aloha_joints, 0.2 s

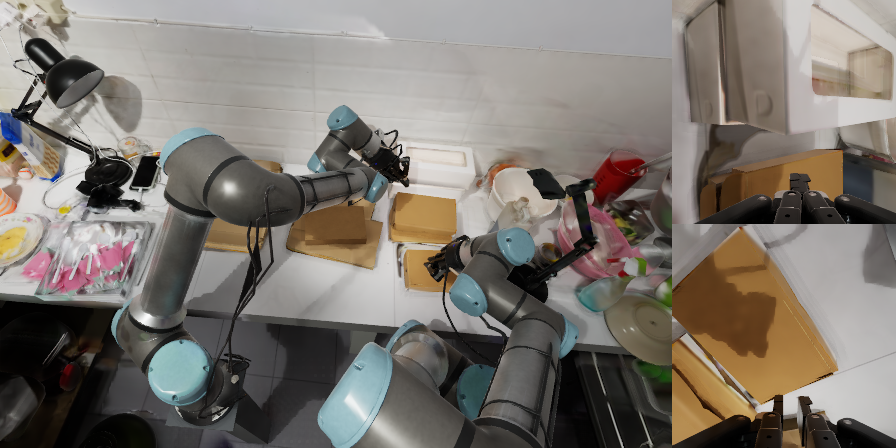R joints 54 -121 150 -124 -63 -92, 349 -244 126, 33 32 -89, -82 56 -11, 16. L joints 53 -51 85 -151 -125 137, 617 -180 146, -4 -69 -72, -4 -72 69, 1. Camera -165 -1 1015, 57 2 -82, 7 -100 2
[0.927, -0.894, 1.476, -2.641, -2.181, 2.396, 0.01, 0.940, -2.117, 2.610, -2.159, -1.100, -1.603, 0.18]

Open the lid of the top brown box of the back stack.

[0.927, -0.894, 1.476, -2.641, -2.181, 2.396, 0.00, 1.017, -2.018, 2.578, -2.259, -1.095, -1.367, 0.18]
